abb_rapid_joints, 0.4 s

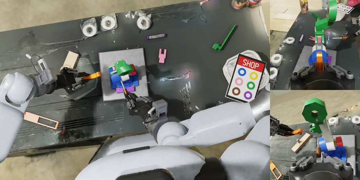R joints -20 46 -80 122 79 23 54, 313 -4 228, 65 38 -66, 19 -92 -34, 13. L joints 49 -37 5 -97 -14 16 52, 398 119 236, 13 -70 -71, -98 -18 0, 16. Camera 118 1 1500, 16 -3 -99, -18 -98 0
T_ROB_R: MoveAbsJ [-19.7,45.5,-80.2,122.5,78.6,22.5,53.6], vmax, fine, tool0;
T_ROB_R: g_MoveTo 13.4;
T_ROB_L: MoveAbsJ [48.8,-37.2,5.2,-96.9,-14.5,15.9,51.6], vmax, fine, tool0;
T_ROB_L: g_MoveTo 15.7;

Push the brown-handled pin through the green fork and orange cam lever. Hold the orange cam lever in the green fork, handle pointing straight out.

T_ROB_R: MoveAbsJ [-20.0,48.7,-78.2,122.5,80.5,23.1,55.6], vmax, fine, tool0;
T_ROB_R: g_MoveTo 0.0;
T_ROB_L: MoveAbsJ [46.9,-39.4,6.7,-97.3,-13.1,17.9,52.0], vmax, fine, tool0;
T_ROB_L: g_MoveTo 0.0;
